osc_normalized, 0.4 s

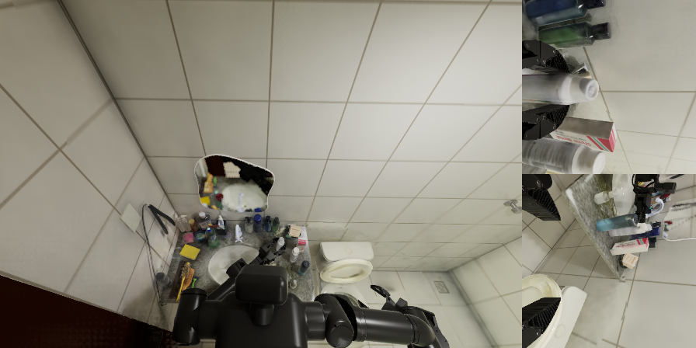R 173 -529 123, 70 56 -44, 62 -78 0, 105. L 444 -123 100, 69 -69 -21, -71 -70 0, 43. Camera -99 9 1309, 68 0 -73, 1 -100 1

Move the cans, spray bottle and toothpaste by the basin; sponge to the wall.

[0.000, 0.000, 0.000, 0.000, 0.000, 0.000, -1.00, -0.001, -0.003, -0.004, 0.000, 0.000, 0.000, 1.00]
